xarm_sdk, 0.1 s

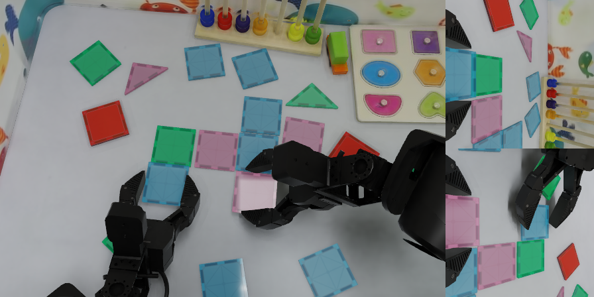R 348 13 28, 2 62 -78, 100 -1 1, 74. L 355 163 27, 85 0 -53, 0 -100 0, 74. Camera 159 41 752, 34 4 -94, 10 -99 0
right.set_servo_cartesian([348.0, 12.5, 28.4, 179.2, -38.5, 89.9])
right.set_gripper_position(584)
left.set_servo_cartesian([355.0, 163.4, 27.4, -179.8, -58.2, -0.4])
left.set_gripper_position(584)

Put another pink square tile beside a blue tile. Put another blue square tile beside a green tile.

right.set_servo_cartesian([345.8, 11.9, 18.5, 179.7, -38.4, 89.5])
right.set_gripper_position(468)
left.set_servo_cartesian([352.8, 162.5, 14.4, -179.7, -57.8, -0.6])
left.set_gripper_position(463)
